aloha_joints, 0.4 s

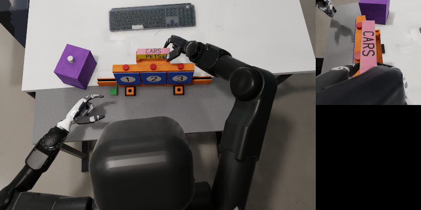R joints -109 -37 131 16 98 10 -5, 556 -51 225, -8 73 -68, 99 -2 -15, 28, tips -22 91 167, -23 139 175, -27 102 120, -46 104 116, -64 103 111. L joints -13 55 -29 -18 -41 3 -2, 363 186 175, 8 -100 -5, 100 8 -1, 69, tips -7 76 167, -7 159 176, 7 100 122, 26 105 118, 44 108 116. Camera 55 -34 1146, 31 1 -95, -2 -100 -2
[-0.232, 0.962, -0.500, -0.322, -0.722, 0.044, -0.028, 0.74, -0.007, 0.076, 0.167, -0.007, 0.159, 0.176, 0.007, 0.100, 0.122, 0.026, 0.105, 0.118, 0.044, 0.108, 0.116, -1.904, -0.650, 2.283, 0.274, 1.718, 0.183, -0.088, 0.29, -0.022, 0.091, 0.167, -0.023, 0.139, 0.175, -0.027, 0.102, 0.120, -0.046, 0.104, 0.116, -0.064, 0.103, 0.111]

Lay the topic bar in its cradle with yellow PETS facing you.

[-0.221, 1.013, -0.499, -0.327, -0.680, 0.048, -0.041, 0.81, -0.007, 0.077, 0.167, -0.007, 0.158, 0.176, 0.007, 0.100, 0.122, 0.026, 0.105, 0.118, 0.044, 0.108, 0.116, -1.913, -0.643, 2.308, 0.270, 1.723, 0.166, -0.090, 0.00, -0.022, 0.090, 0.167, -0.023, 0.138, 0.175, -0.027, 0.102, 0.120, -0.046, 0.104, 0.116, -0.064, 0.103, 0.111]
